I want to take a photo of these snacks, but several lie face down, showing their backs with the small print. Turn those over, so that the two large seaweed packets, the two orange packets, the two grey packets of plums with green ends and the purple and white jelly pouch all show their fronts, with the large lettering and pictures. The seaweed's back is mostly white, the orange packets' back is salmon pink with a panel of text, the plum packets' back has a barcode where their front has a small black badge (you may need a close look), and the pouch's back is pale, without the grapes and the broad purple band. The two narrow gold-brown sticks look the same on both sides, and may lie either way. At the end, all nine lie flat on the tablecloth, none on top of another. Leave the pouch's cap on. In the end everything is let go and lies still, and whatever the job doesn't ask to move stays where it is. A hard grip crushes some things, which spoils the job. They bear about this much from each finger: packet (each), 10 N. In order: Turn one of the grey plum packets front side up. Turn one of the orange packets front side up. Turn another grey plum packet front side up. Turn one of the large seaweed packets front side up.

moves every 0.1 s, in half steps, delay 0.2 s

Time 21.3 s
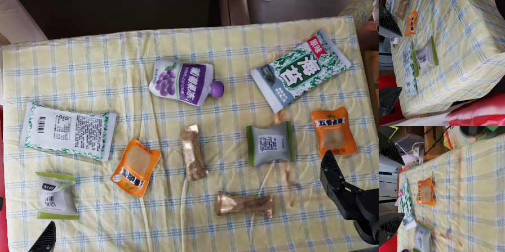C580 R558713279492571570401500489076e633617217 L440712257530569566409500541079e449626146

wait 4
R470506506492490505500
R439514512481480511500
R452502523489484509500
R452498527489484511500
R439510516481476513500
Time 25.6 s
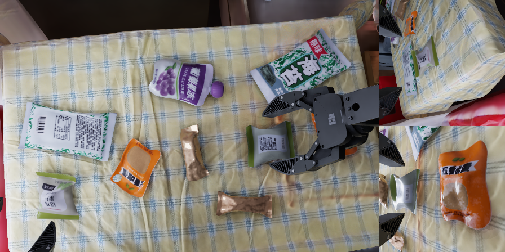C580 R529727284436577492511499401074e621623248 L440712257530569566409500541079e449626146

R500510502502500500495
R500506502502500500495
R500504498500500500495
R500502496500500500495
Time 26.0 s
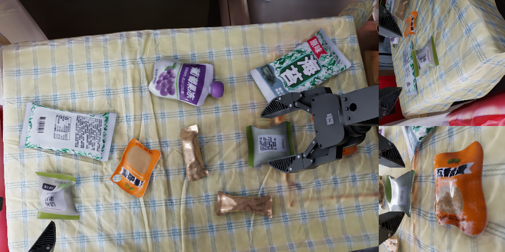C580 R529729284436577493512500401071e620623249 L440712257530569566409500541079e449626146

R500502496500500500495
R500502496498500500495
R500502498498500500495
R500502500500500500495
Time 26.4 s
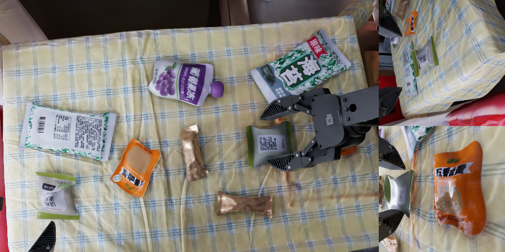C580 R529730284436577493512500401065e620623249 L440712257530569566409500541079e449626146

R500500500500500500495
R500500500500500500495
R500500500500500500495
R500500500500500500495
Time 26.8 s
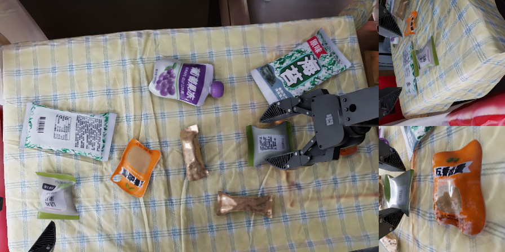C580 R529730284436577493512500401059e620623249 L440712257530569566409500541079e449626146

hold
hold
hold
hold
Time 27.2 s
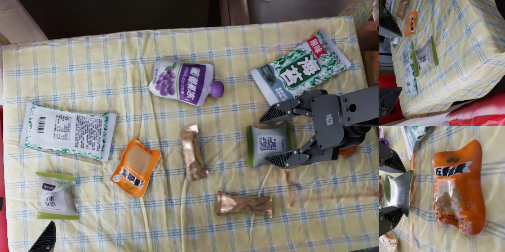C580 R529730284436577493512500401055e620623249 L440712257530569566409500541079e449626146

hold
R500500500500500500495
R500500500500500500495
R500500500500500500495
R500500500500500500508
hold
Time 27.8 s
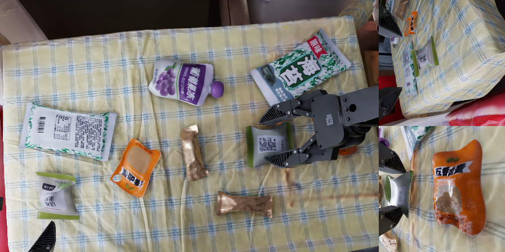C580 R529730284436577493512500401053e620623249 L440712257530569566409500541079e449626146

hold
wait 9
R500494500
R500486500
R502464502
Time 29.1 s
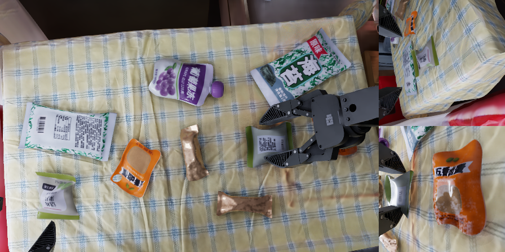C580 R529730284436577492512500401053e620623249 L440712257530569566409500541079e449626146

R502444504
R482416503497504508500
R464398496493506516500
R476434500467536510500
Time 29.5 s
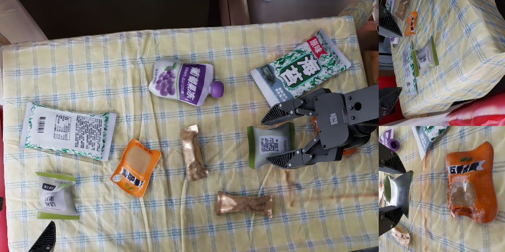C580 R528722283436576492511498401053e623620248 L440712257530569566409500541079e449626146

R496478506440564500500
R504498504430570498500
R500498506428568499500
R501500508428568497500
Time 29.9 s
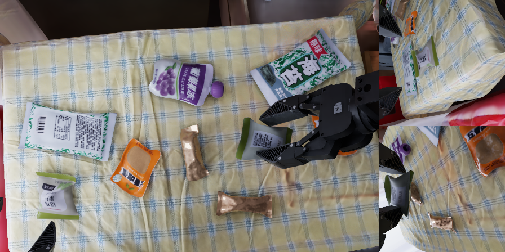C580 R524711282430570491485473405053e625617248 L440712257530569566409500541079e449626146

R501502508428568495500
R502502506426568497500
R504502506424568497500
R506506504422566497500
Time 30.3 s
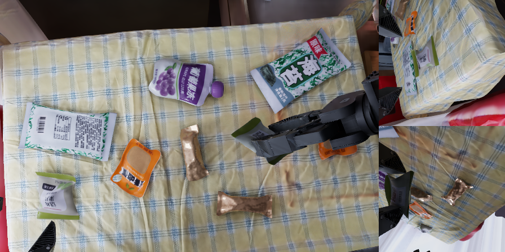C580 R524710282425566491442429460053e623621247 L440712257530569566409500541079e449626146

R504506502422564497500
R504508500422562497500
R504508498420562497500
R504510494418560497500
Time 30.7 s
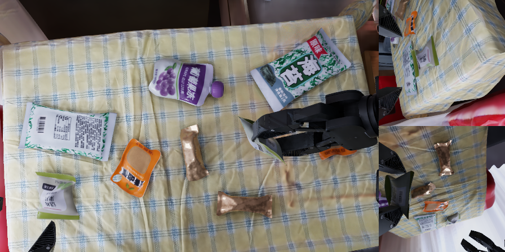C580 R523710283422561491440428534053e621625244 L440712257530569566409500541079e449626146

R507508488418558495500e513506457
R505506490418558495500e515502459
R501500490416558499500
R495516490450532503500
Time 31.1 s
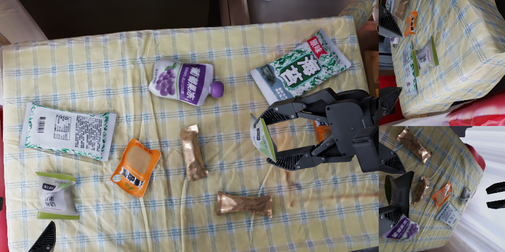C580 R524711284419559491463463585053e622626238 L440712257530569566409500541079e449626146

R489528491488508505500
R486530495498502504500
R490526495498502504500
R492520497
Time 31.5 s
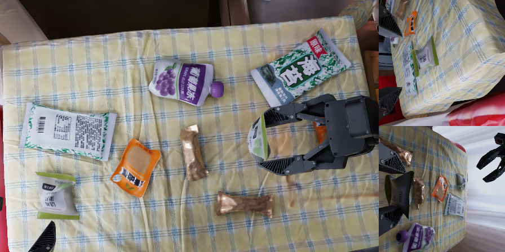C580 R522714282416554491488498599053e622629234 L440712257530569566409500541079e449626146

R494518496496502502500
R492514496
R494514498498502504500
R494514498
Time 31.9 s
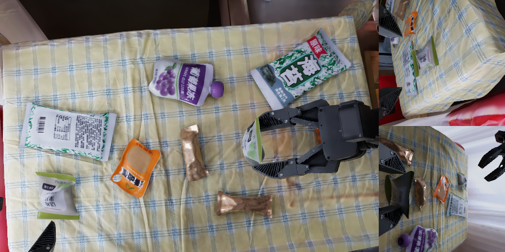C580 R521718282415552491490499599053e619632234 L440712257530569566409500541079e449626146

R496514498
R496506498
hold
hold
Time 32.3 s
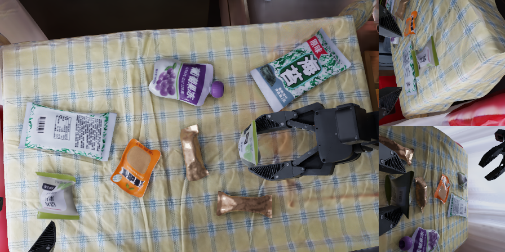C580 R520720281414550492490500600053e616634234 L440712257530569566409500541079e449626146

hold
R500512500
R500522500
R522522503
R546518509
R556530510
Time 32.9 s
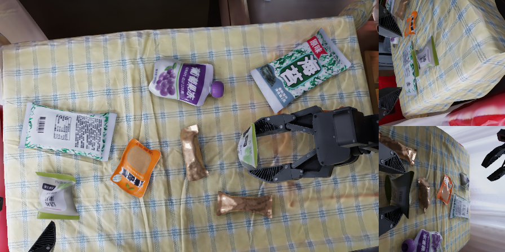C580 R520723281414550491490500599053e615636234 L440712257530569566409500541079e449626146

R550538509
R530524508500502500514
R513506509500500500514
R509496509500500500525
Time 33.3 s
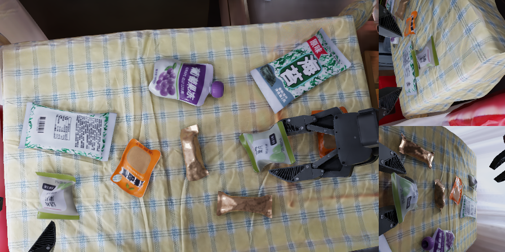C580 R529728281414550491490500599052e613637235 L440712257530569566409500541079e449626146

R511494509500502500518
R532482508500500500512
R550466507
R552436509
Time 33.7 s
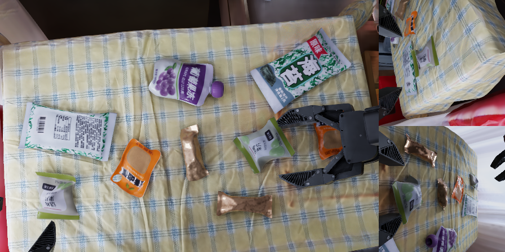C580 R532728282414550491490500599078e614636235 L440712257530569566409500541079e449626146

R544412505
R524442502
R508482499
hold
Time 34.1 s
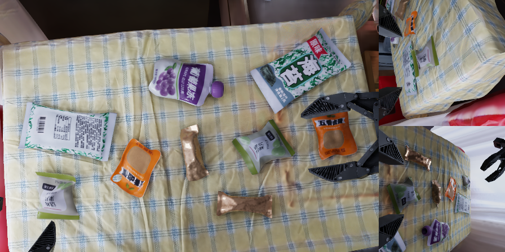C580 R540715283414550491490500599080e623628233 L440712257530569566409500541079e449626146

hold
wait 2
R472502502500504500500
R442506504
R428502499500502502500
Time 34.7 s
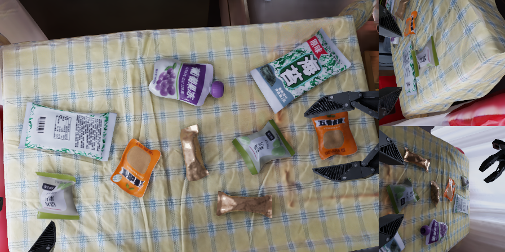C580 R540714284414550492491500600080e624627233 L440712257530569566409500541079e449626146

R428500505502504502500
R425500507502504500500
R428500505500504502500
R428496505502504502500
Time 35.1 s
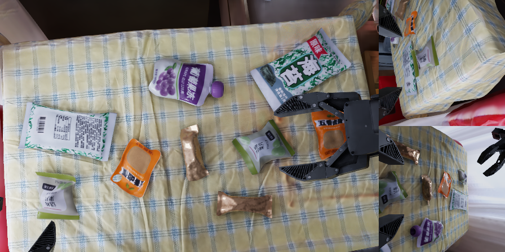C580 R527716284414551495494500600080e621630233 L440712257530569566409500541079e449626146

R427500507502504500500
R430498506500502502500
R429498508500504502500e464530498
R425500507e460532495
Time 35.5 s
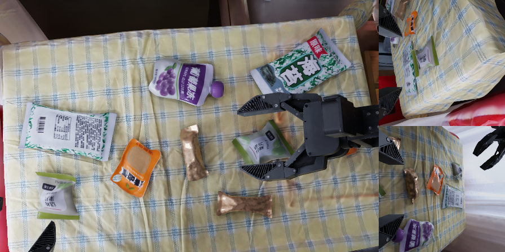C580 R513717285414551498498500600080e616634234 L440712257530569566409500541079e449626146

R430498506500504504500
R432500506500506502500
R429504508502506500500
R430498506
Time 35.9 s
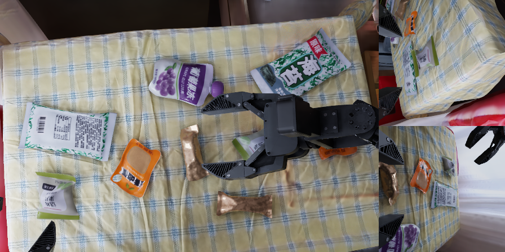C580 R500718286414550500501501600080e609640234 L440712257530569566409500541079e449626146

R432498506500504502500
R431502510500506500500
R433500506
R433500508502504502505
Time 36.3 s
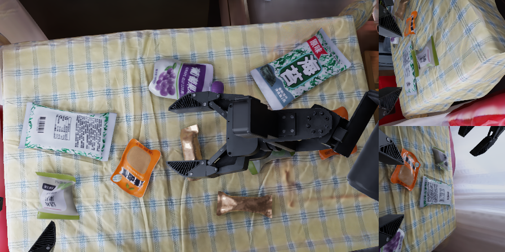C580 R488719287414550503504500600080e602644235 L440712257530569566409500541079e449626146

R431504510502506500505
R436502504
R435500506500504500500
R431504510500506500500
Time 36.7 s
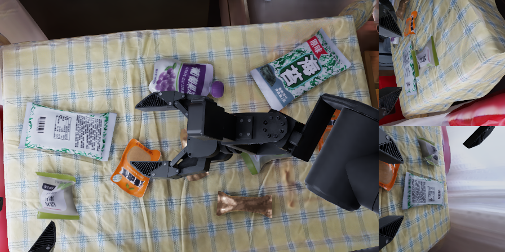C580 R473720288414550507508500600083e591648236 L440712257530569566409500541079e449626146

R436500504
R439500506500504500500
R443502510502506500500
R444498504
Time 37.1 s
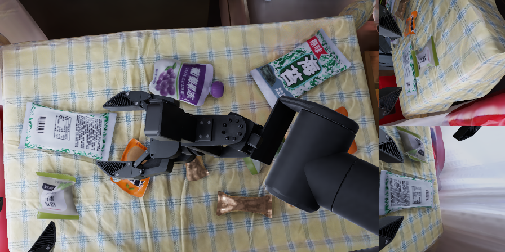C580 R461721289414550509511500599084e581651237 L440712257530569566409500541079e449626146

R466500504
R472500506500502500500
R472502506
R472498504500502500500
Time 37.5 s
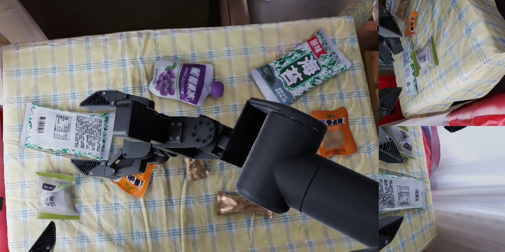C580 R452722289414550511513500599084e573652238 L440712257530569566409500541079e449626146

R478498505e487494517
R482500505502502500500e491494521
R484500505
R484500503
